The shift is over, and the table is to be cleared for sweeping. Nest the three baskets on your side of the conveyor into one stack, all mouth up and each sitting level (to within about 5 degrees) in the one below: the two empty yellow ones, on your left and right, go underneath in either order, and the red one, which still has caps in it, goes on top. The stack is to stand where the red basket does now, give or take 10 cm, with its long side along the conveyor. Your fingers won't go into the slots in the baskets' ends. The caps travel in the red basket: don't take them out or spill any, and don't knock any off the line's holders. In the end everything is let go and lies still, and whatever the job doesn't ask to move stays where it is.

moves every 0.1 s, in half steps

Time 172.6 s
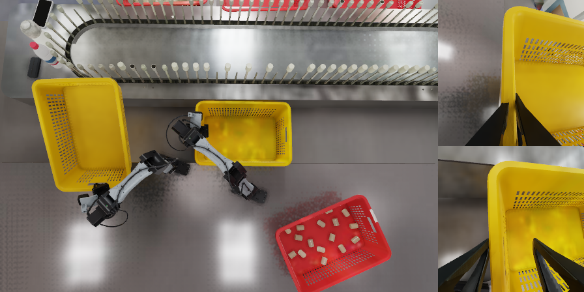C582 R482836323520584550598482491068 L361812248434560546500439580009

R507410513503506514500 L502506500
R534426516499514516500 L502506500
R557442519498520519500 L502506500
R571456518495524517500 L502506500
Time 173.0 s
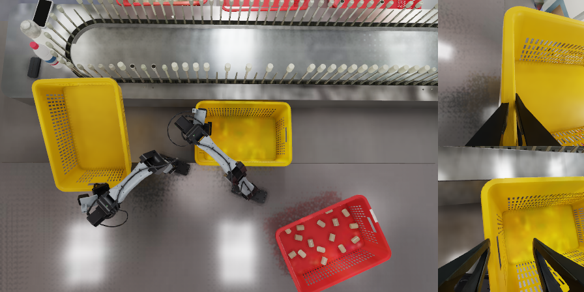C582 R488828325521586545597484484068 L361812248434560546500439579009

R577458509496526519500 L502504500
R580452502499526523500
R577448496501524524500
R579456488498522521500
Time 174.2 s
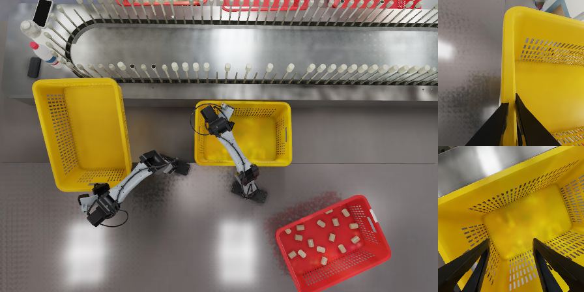C582 R513826325522593531590493458068 L361813248435560546500439580009

R526472487504506507500
R524472489506504507500
R524472489506504509500
R522472489506504507500
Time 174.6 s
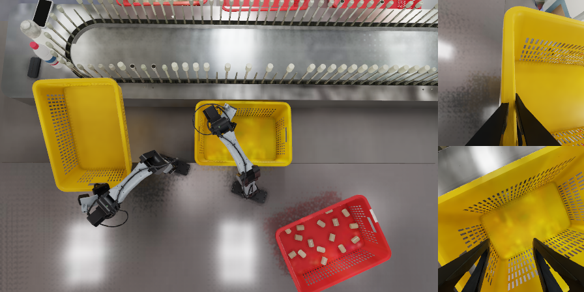C582 R516826324522593529589493455068 L361813248435560546500439580009

R517472492506502507500
R513474493506502507500
R511474492506500507500
R511474492506500507500
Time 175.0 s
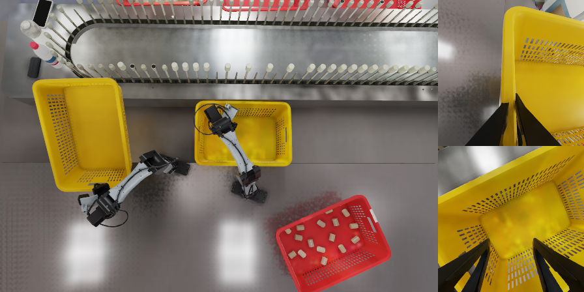C582 R516826324521593529589494454068 L361813248435560546500439580009

R511472494506500507500
R509472494507500507500
R507474496507500505500
R504484497
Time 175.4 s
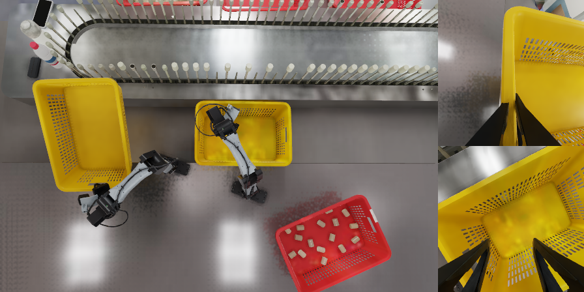C582 R517822323519593531588498453068 L361813248434560546500439580009

hold
hold
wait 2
R506502499498500500500 L501496506502500500492
R512502498498504500500 L504492509504502497492
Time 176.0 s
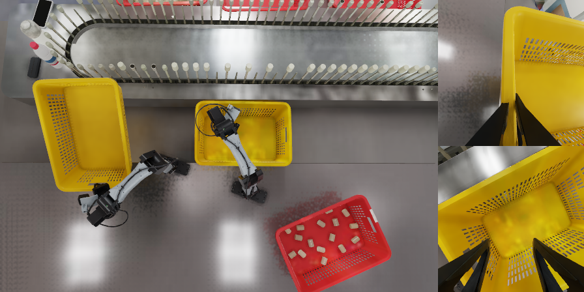C582 R518822323519593531588498453068 L361813248435560546500439580009

R538504488496512503500 L512474530509502496492
R563506477493520506500 L521456551513504495492
R555502479495518505500 L513450542508504500492
R556498476497520507500 L512440551505504505492
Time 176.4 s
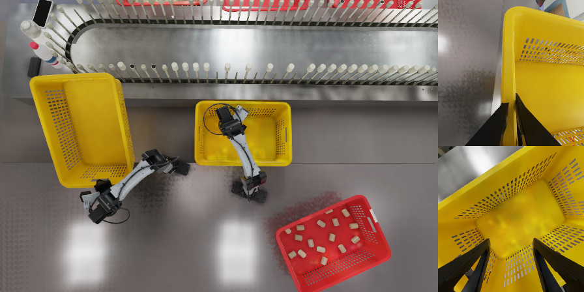C582 R527823321520594527584498446068 L365809253437561549497435576009

R559504470495520507500 L517440562503506505492
R572508465493526507500 L523438573507506503492
R574506464496528509500 L525434574505504503492
R572506463496528509500 L527436572503504504492
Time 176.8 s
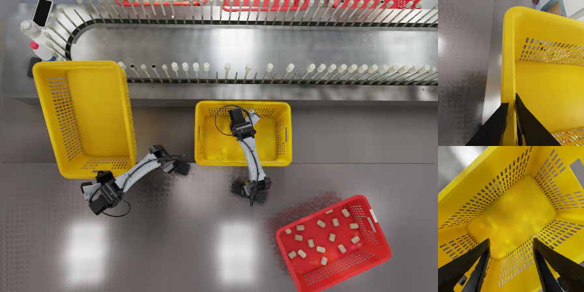C582 R540824315520596521576498435068 L370801264438560551500435576009

R570506461496526509500 L529440572
R567508460496526509500 L531444571502502502492
R567508458495526507500 L532448567500502502492
R566508456495524507500 L536450564
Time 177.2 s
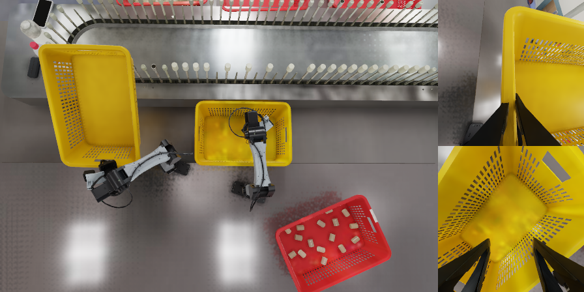C582 R552824310520597517565500424068 L375794274438558552504435576009

R566508454497524505500 L537450562500502500492
R565510450497524505500 L539452561500502500492
R563510450497522505500 L539454559500502502492
R561510451497522505500 L542456557500502502492
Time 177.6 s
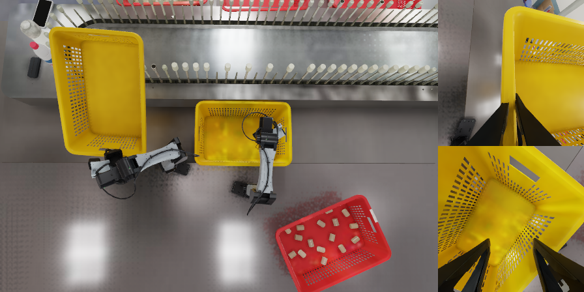C582 R566825300520597512550500414068 L384786287439557555509436577009

R561508449497522505500 L546456554500502502492
R559508449497522505500 L545458550500502502492
R556508446496522503500 L548460545498502502492
R553510442496522503500 L551462541499504504492
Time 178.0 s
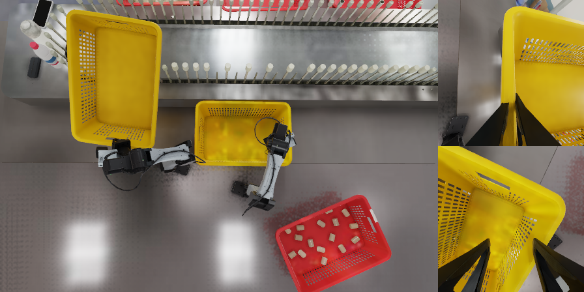C582 R576826293520598509538501407068 L393780296440555558516437576009

R553510438496522503500 L552462536497504505492
R550508437496522503500 L555466532497508507492
R548508435496520501500 L558468525498510509492
R546508435496520501500 L557468521498510511492
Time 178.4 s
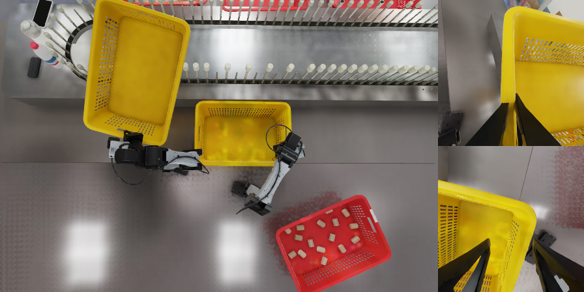C582 R587826280521598504520500402068 L408774305445552565530439573009

R543508432496520501500 L557472517496516511492
R541508432496520501500 L557474511497520513492
R537506429496520501500 L554478503497522515492
R535506430494522501500 L553484501497530515492
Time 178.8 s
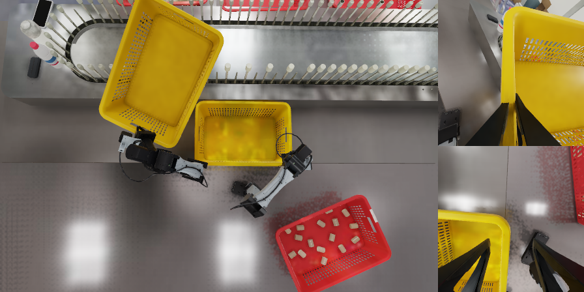C582 R595827268522598500505499400068 L422772308456549575546441566009

R532506426494522501500 L551486500497536515492
R529508425492522502500 L544486495499536515492
R525508421492520502500 L522496489500526508492
R522508420492520502500 L498500492499512506492
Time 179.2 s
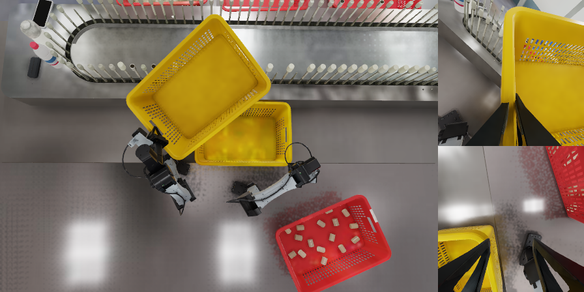C582 R601827255521598495488497401068 L439772308489548587573444540009

R522508418490520500500 L486502501499506506492
R520506418490520500500 L487498509500508508492
R520506416489520498500 L495500517500514510492
R521506414489520496500 L504500522500520510492
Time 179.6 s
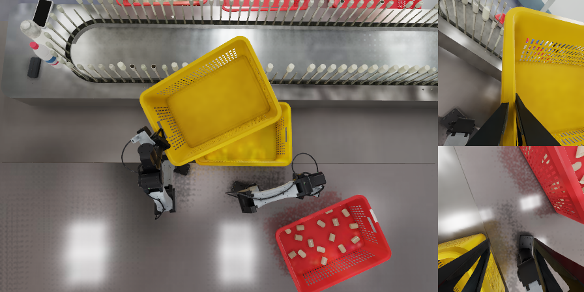C582 R603828243520597490475495403068 L443775307504551586580447528009

R517506413487520497500 L510506531498520511492
R515504413487520497500 L516508538498520511492
R513504412487520497500 L522514547495516513492
R510504410489522496500 L533520552491518516492
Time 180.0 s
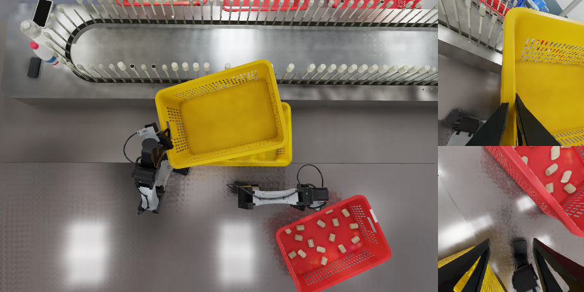C582 R607828226521596482458492409068 L452781308526559577587451508009

R508506411489520496500 L546524554490516520492
R506506411489520496500 L544526556492502522492
R503508414489520496500 L535524560498490521492
R500508412489520496500 L526514558506480519492
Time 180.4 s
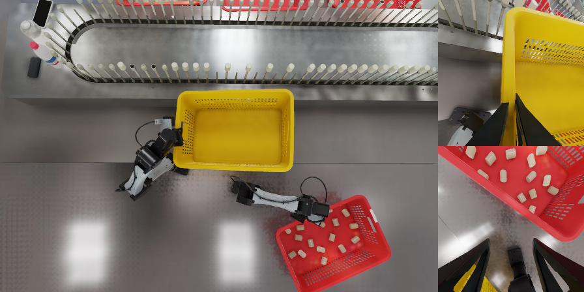C582 R608828211523594475445492417068 L464790311534572560592461495009

R498510411489520496500 L529506551510482518492
R498510413491518496500 L536500544513484516492
R496512413491518496500 L530500539515484513492
R497514415493518495500 L524498538517484513492
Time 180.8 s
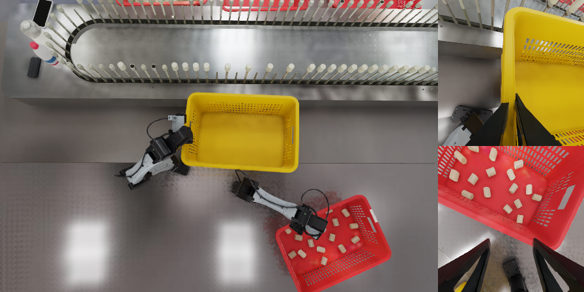C582 R608827198526591467434491425068 L472795312529578555595469493009

R496518419495518495500 L518490537520482510492
R496520419497516495500 L516486538524482507492
R496522419498516492500 L514486536524482507492
R496522421498514490500 L512484536524484507492
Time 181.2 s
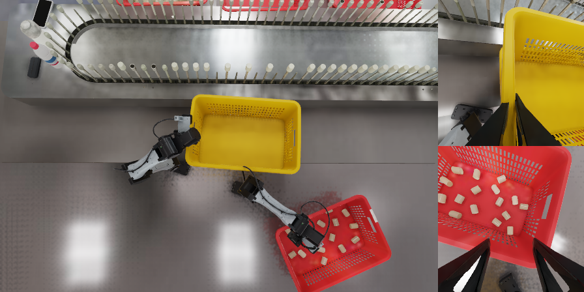C582 R606827180527586457423493437068 L477799311526581553596474493009

R495524424500514490500 L510480539526484507492
R493522424500514488500 L508478537526484507492
R493524424499514486500 L506478538526484505492
R491524426499512484500 L502474538527484503492
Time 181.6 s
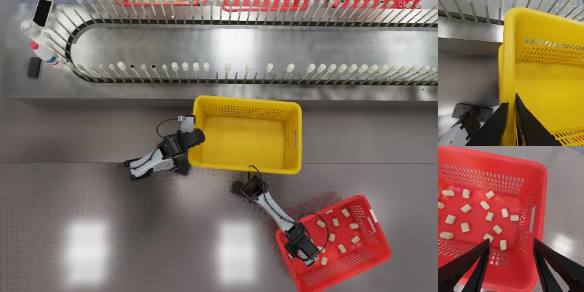C582 R603827165530580449415497447068 L479801311523582552597477493009

R489526425501512484500 L500470539527484503492
R489526427501512484500 L498468539529486500492
R489526427500512482500 L496468540529486500492
R490526433500510482500 L496466540529486500492
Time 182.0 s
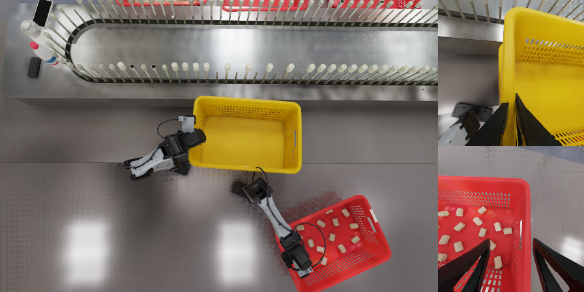C582 R599827151533574441411504455068 L479801311522583552597478494009

R493526446501506484500 L496464540529486500492
R495528456503504485500 L494466538527486501492
R497526464503504487500 L491470535525488501492
R497526468503504487500 L488472529521488502492
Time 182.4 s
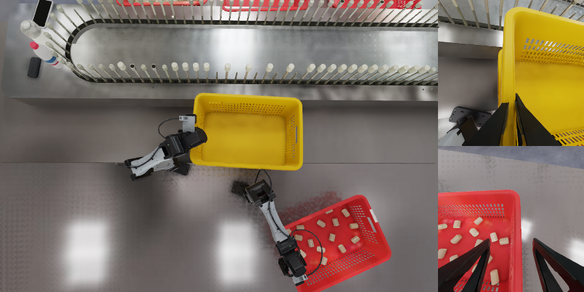C582 R597828143536568436409510459068 L480800313522579557597477495009

R502526481504502491500 L488476523517490503492
R503526483506502491500 L487482517513492502492
R505524483506502491500 L490488512509494502492
R502524481506504491500 L491492508507498503492
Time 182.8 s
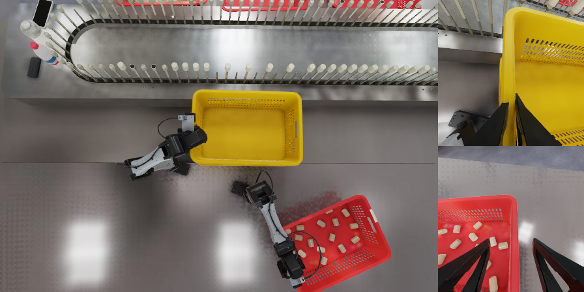C582 R596828140537566434409512461068 L479798316519576562598478496009

R503526483507504493500 L495494503
R501526484507504493500
R500526482505504493500
R501524484505502493500
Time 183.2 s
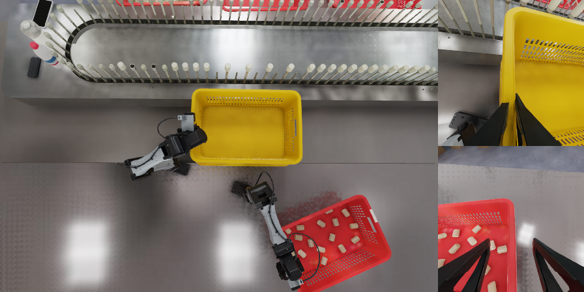C582 R595827137538563432408514462068 L479797316519575563598479497009

R504526491507502494500
R507526494509500494500
R507526496507500496500
R507524496507500496500
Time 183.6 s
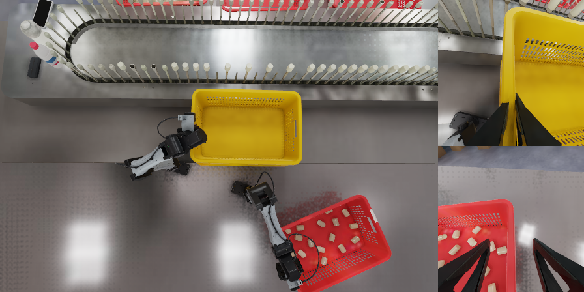C582 R594828136538563432409515462068 L479797316519575563598479496009

R508524498507500496500
R508524498507500496500
R506520499505500497500
R504512499
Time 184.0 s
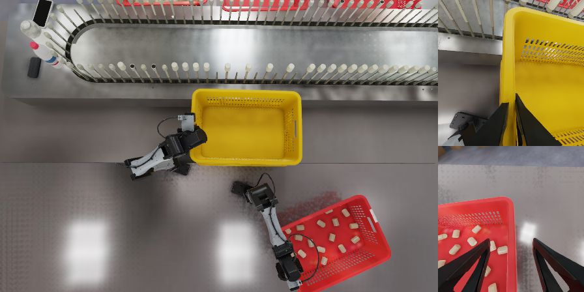C582 R595830136539564434409517463068 L479797316519575563598479496009

R502504500
hold
hold
hold
R500504500504500501500 L500506500499498496492
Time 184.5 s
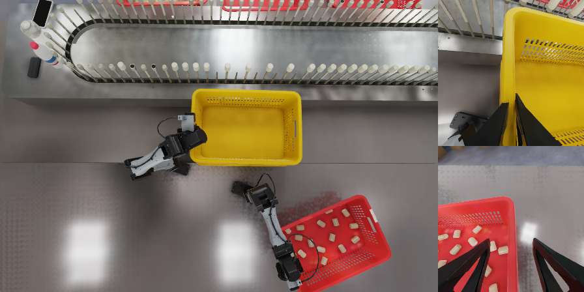C582 R595831136539564434409518463068 L479797316519575563598479496009

R500508502507500503500 L500512500
R504524501507500503500 L502526500501498494492
R507530503505500503500 L504546499
R511544504 L504576499
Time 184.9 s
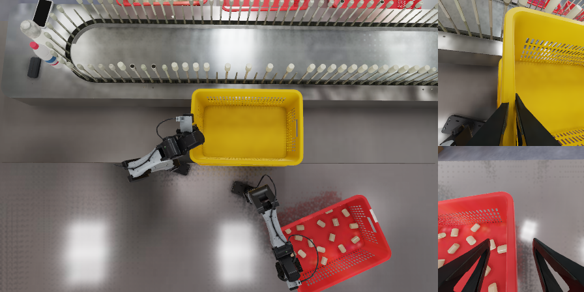C582 R595835136539567436409518464068 L479799316523573565596474495009

R511560506 L504596499497498507492
R512558508 L504594499498498509492
R510546510 L502594500498496511492
R507530507 L503594504500496508492
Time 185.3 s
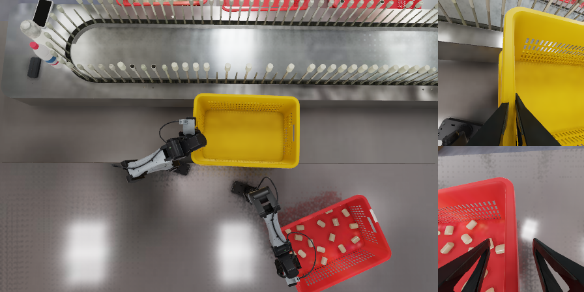C582 R597844137539567437409519463068 L480812315522574564597476494009

R505518503 L501576506499494506492
R502512502499500504483 L495572503498494511492
R502506502499500504483 L494572501498496513492
R502502502499500504474 L491572498499498515492
